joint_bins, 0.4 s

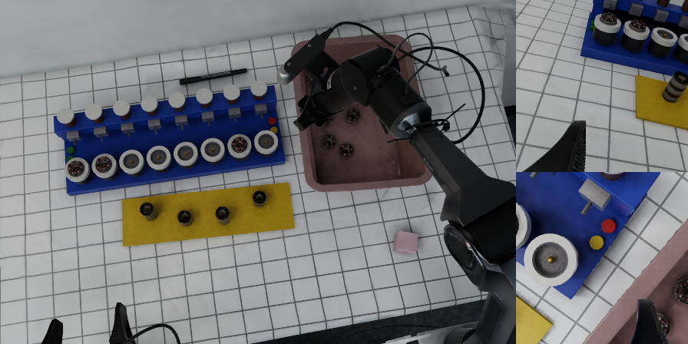R joints 18 117 -101 7 61 -18, 453 -134 133, 27 19 -94, 56 -83 -1, 35. L joints -6 0 -1 3 26 -18, 172 288 144, 93 -8 -37, 0 -98 21, 100. Camera 99 40 953, 29 -6 -95, -21 -98 0

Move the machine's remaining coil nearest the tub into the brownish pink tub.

172 156 91 116 132 166 96 128 128 128 128 128 128 255
